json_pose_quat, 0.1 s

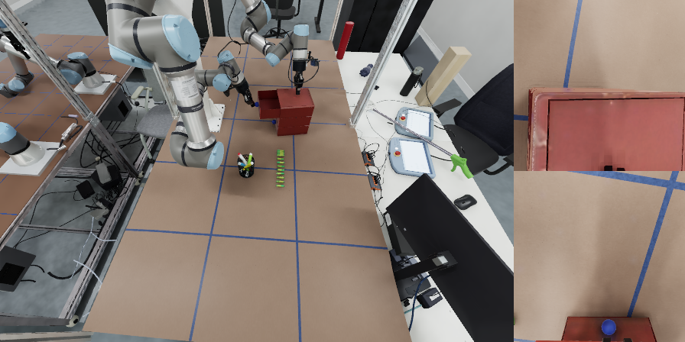R 336 -73 185, 42 6 -91, -15 99 0, 16. L 596 -12 232, 6 -42 -90, 14 -89 43, 8. Camera 431 -1133 1009, -4 58 -82, 100 6 0
{"right": {"position": [0.336, -0.073, 0.185], "rotation": [0.214, -0.073, 0.974, 0.015], "gripper": 0.016}, "left": {"position": [0.596, -0.012, 0.232], "rotation": [0.219, 0.973, 0.077, 0.014], "gripper": 0.008}}

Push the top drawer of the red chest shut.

{"right": {"position": [0.362, -0.070, 0.186], "rotation": [0.244, -0.072, 0.967, 0.019]}}
